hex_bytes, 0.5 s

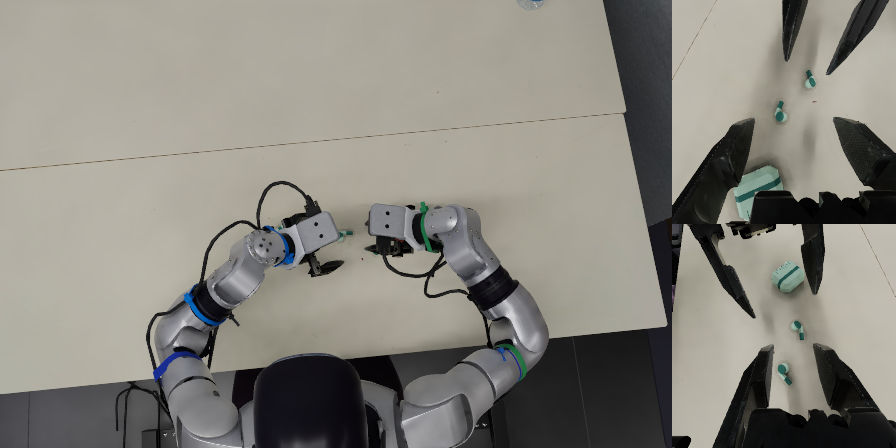R 61 1014 196, -70 72 2, 4 2 100, 35. L -5 1024 190, 66 71 23, 33 0 -94, 72. Camera 1089, 0 98 21, 100 0 0

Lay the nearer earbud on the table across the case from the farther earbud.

7B07AB6A17FF8047FA8F58F78C595C6BE80B92D1DB
